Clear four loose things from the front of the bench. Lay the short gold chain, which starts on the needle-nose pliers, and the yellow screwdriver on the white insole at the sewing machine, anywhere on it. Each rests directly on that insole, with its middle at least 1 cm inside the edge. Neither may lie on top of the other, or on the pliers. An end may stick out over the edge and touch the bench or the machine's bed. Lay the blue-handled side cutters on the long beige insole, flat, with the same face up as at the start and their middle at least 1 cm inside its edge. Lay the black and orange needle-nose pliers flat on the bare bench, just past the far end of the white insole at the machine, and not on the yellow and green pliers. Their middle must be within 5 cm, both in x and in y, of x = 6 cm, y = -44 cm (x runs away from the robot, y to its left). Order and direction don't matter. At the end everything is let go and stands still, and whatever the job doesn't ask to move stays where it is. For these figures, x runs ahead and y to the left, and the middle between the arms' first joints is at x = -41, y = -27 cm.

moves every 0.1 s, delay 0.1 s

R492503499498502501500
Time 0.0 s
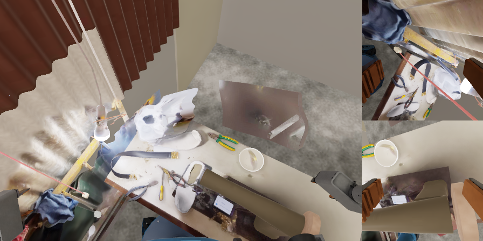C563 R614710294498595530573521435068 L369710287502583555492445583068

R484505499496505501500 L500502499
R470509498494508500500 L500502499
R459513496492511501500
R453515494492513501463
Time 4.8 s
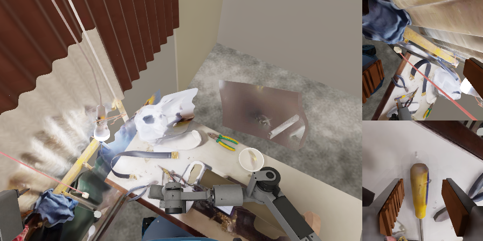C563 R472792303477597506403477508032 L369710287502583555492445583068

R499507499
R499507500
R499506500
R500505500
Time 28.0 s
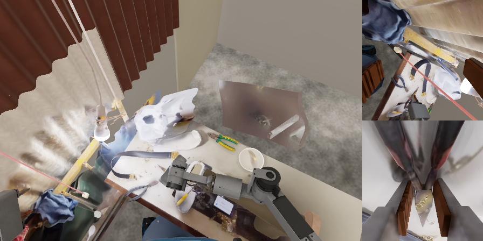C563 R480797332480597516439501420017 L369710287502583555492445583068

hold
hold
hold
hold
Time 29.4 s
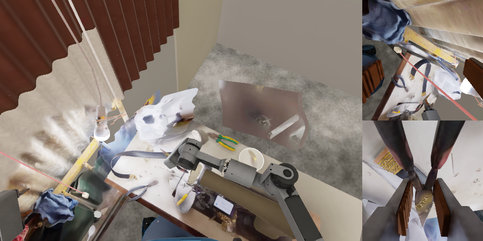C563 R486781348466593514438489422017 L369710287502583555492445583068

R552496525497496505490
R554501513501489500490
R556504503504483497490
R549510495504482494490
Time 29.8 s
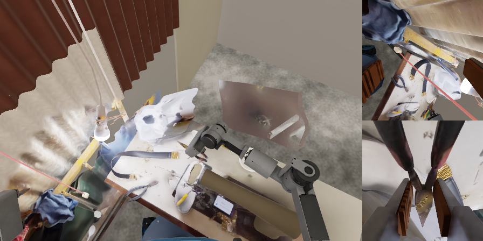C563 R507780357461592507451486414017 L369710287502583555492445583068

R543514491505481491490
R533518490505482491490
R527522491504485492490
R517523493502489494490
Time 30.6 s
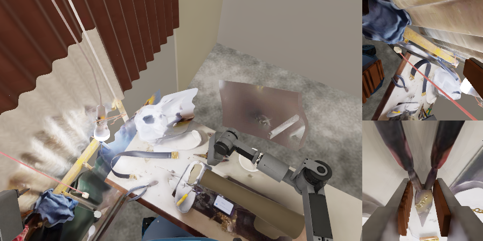C563 R528794352475597504485500401017 L369710287502583555492445583068

hold
hold
hold
R500500500500500500516
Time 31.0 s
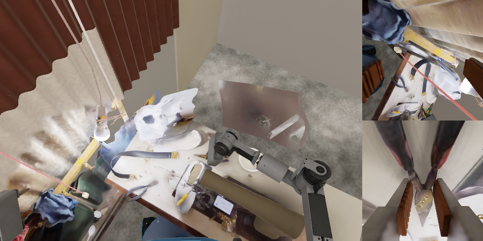C563 R529796352475597503485500401017 L369710287502583555492445583068

R500500500500500500516
R500500500500500500506
hold
hold
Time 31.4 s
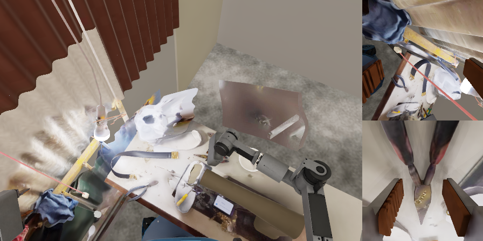C563 R529796352475597503485500401033 L369710287502583555492445583068

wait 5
R499494500
R499487501
R493478504498506503500
R487472506497511506500
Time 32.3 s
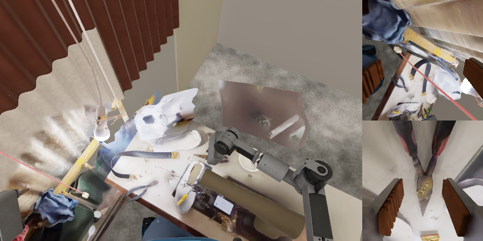C563 R528792353474596504483499402033 L369710287502583555492445583068

R475473510494516509500
R464475512491520512500
R451482508490519512500
R445489505490518511500
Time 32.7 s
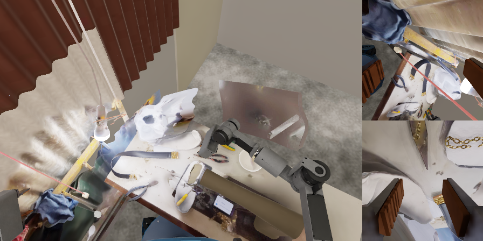C563 R516781357462592502459485410033 L369710287502583555492445583068

R442493491494507507500
R443495480499497503500
R447497472504490500500
R451499465508483498500
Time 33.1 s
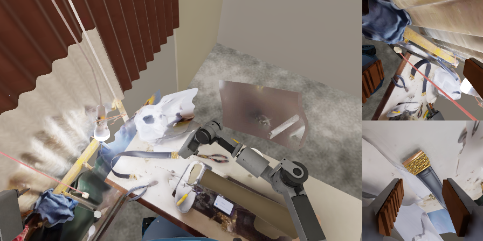C563 R492778351454589499455475414033 L369710287502583555492445583068

R457505462510479497500
R459510460511477497500
R462515461510477499500
R466519463509478500500
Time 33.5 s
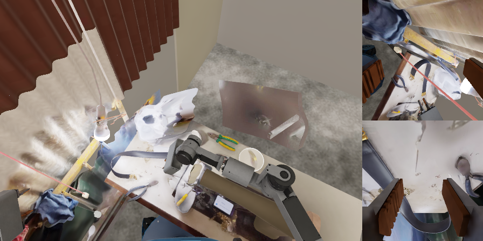C563 R474781335457590499483491402033 L369710287502583555492445583068

R473520469508482501500
R478518475506486502500
R484514482504490502500
R489509487502494502500
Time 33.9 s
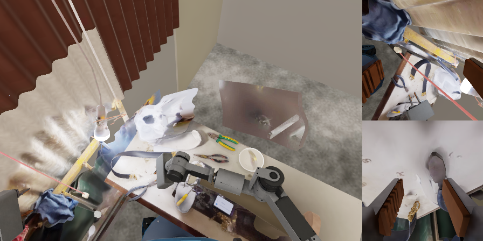C563 R464789323456590498508502400033 L369710287502583555492445583068

R495505493
R499502498
hold
hold
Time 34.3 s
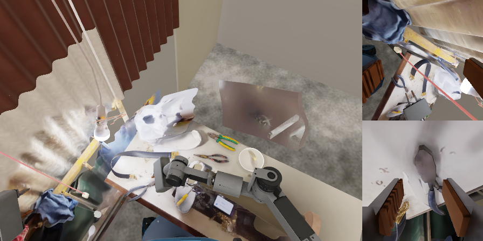C563 R462791320455589497512503401033 L369710287502583555492445583068

hold
R499503498
R499507498
R499508498
R499507498
R500507499
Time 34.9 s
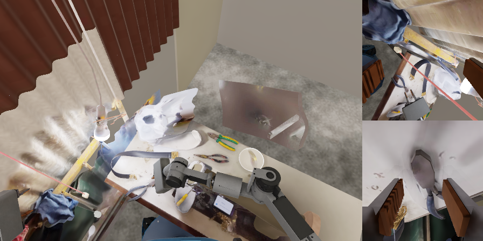C563 R462793320455589497513503401033 L369710287502583555492445583068

R500507499
R500505500
R500504500
R500502500
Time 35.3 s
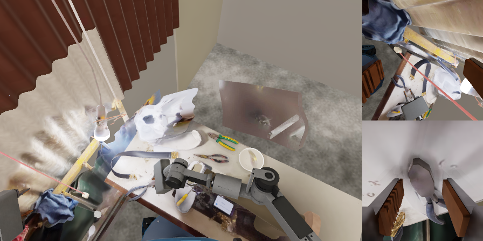C563 R462796320455589497512503401033 L369710287502583555492445583068

hold
hold
hold
R500500500500500500467
R500500500500500500467
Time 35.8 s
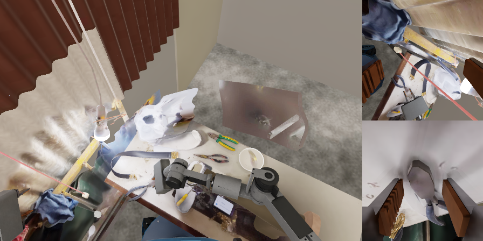C563 R462796320455589497512503401026 L369710287502583555492445583068

R500500500500500500480
R500500499500500500481
R500500500500500500481
hold
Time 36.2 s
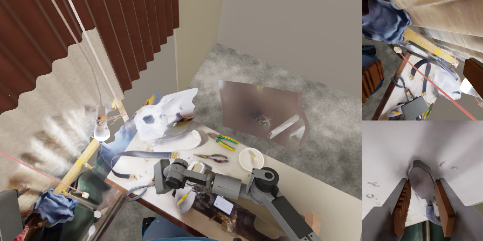C563 R462796320455589497513503401020 L369710287502583555492445583068

hold
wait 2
R500493500
R500487500
R505478503500499498490
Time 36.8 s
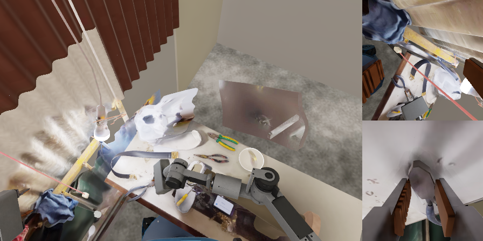C563 R461794319455589497513503401020 L369710287502583555492445583068

R510471506501499496490
R518465512500502495490
R526463518499505493490
R531467532497511496490
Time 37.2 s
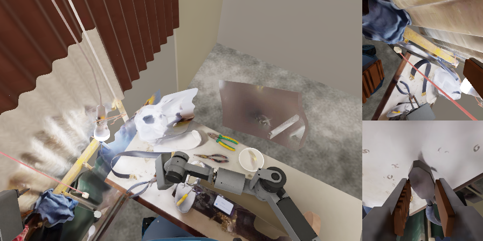C563 R467782323461592497511502401020 L369710287502583555492445583068

R532472540494516500490
R534480546493519503490
R533486545494520505490
R538492544495519504490
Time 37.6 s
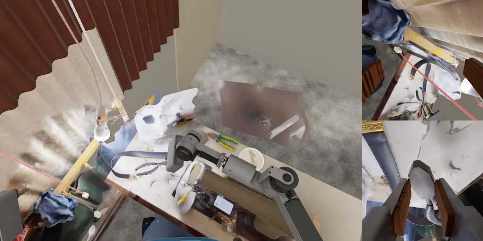C563 R480771340460592499487493401020 L369710287502583555492445583068

R543496542496517503490
R548503533500512499490
R552509524503508496490
R553514515506504493490
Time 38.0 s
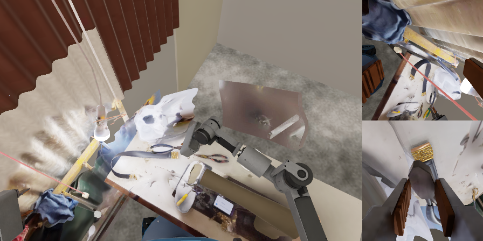C563 R499771356459591505466490406020 L369710287502583555492445583068

R553517508508502491490
R543521507508507494490
R536523511509513497490
R524523512506516502490
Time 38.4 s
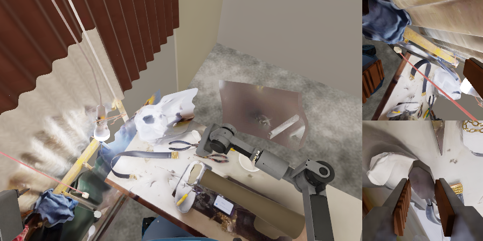C563 R519778361469593520456504410020 L369710287502583555492445583068

R514522513503517506490
R507522510502514506490
R504523505501509504490
R502519502500505502490
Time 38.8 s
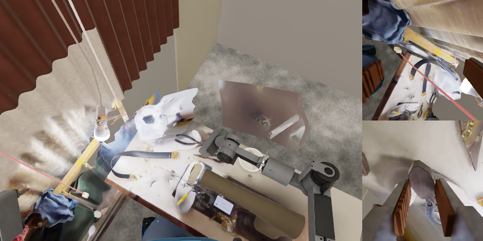C563 R524788365468590531437504423020 L369710287502583555492445583068

R501514501
R500507500
hold
hold
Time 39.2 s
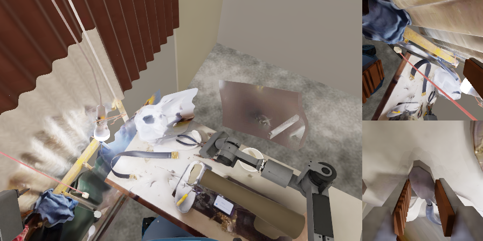C563 R525793366468589532434503425020 L369710287502583555492445583068

hold
R500500500500500500515
R500500500500500500515
R500500500500500500506
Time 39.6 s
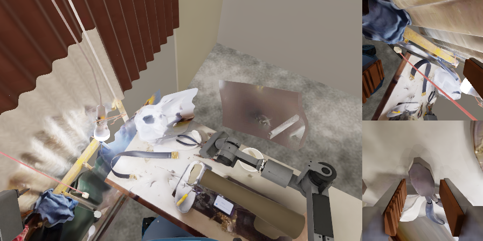C563 R525793366468589532434503425032 L369710287502583555492445583068

hold
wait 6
R500492500
R500485501
R504474499
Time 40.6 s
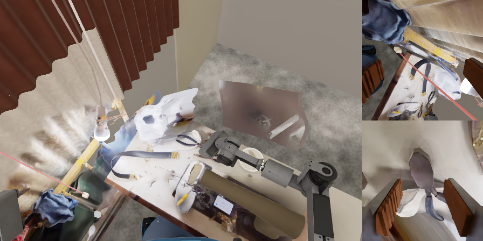C563 R524791366468589532435504424035 L369710287502583555492445583068

R508464497
R519458491500499499500
R528456485
R528462484
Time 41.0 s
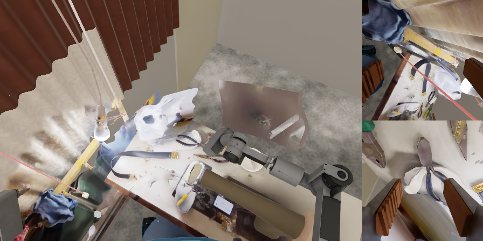C563 R529775363468590531435504424035 L369710287502583555492445583068

R524470486
R518478490
R513485492500501501500
R506493496
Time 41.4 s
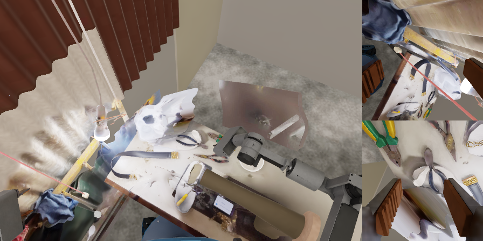C563 R538764357468589531435504424035 L369710287502583555492445583068

R502498500
hold
hold
hold
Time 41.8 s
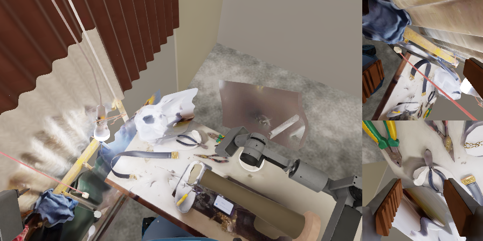C563 R539762356468589531435503424035 L369710287502583555492445583068

hold
hold
hold
hold
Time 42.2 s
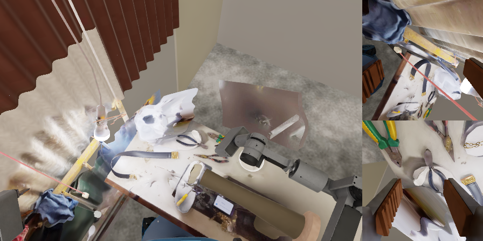C563 R539762356468589531435503424035 L369710287502583555492445583068

hold
hold
hold
hold
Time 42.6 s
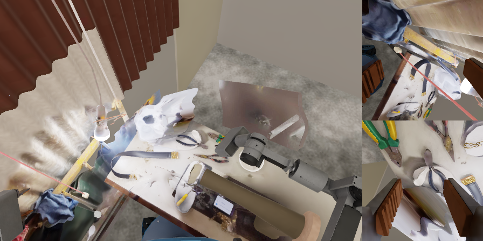C563 R539762356468589531435503424035 L369710287502583555492445583068

hold
hold
hold
hold
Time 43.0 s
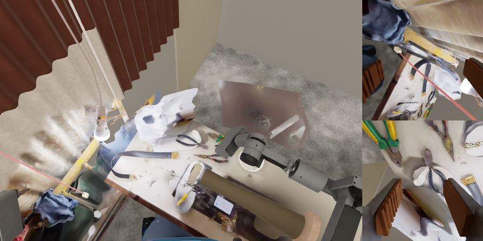C563 R539762356468589531435503424035 L369710287502583555492445583068

done
